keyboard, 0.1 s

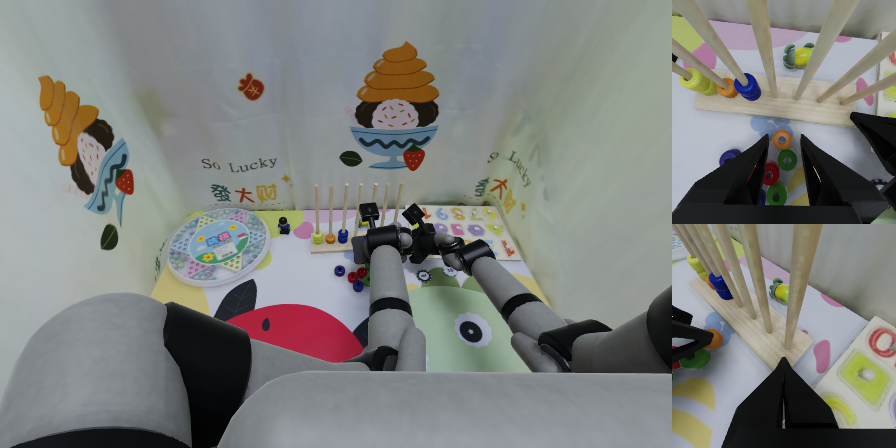R 178 651 551, -57 60 56, 70 0 72, 0. L 80 628 503, -10 82 57, 99 0 16, 39. Base. Camera 674, 0 72 69, 100 0 0

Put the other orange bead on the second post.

R> d1 f1 L> a2 f5
